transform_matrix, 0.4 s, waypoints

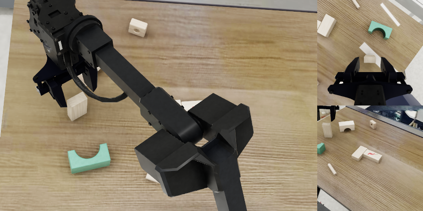R 303 216 81, -29 -18 -94, -54 84 0, 44. Camera -8 212 738, 39 -16 -90, -6 -99 15
matrix: -0.787 -0.543 -0.293 0.303 -0.510 0.840 -0.185 0.216 0.347 0.004 -0.938 0.081; gripper: 0.044

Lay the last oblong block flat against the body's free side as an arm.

matrix: -0.793 -0.535 -0.292 0.305 -0.500 0.845 -0.192 0.220 0.349 -0.006 -0.937 0.029; gripper: 0.045
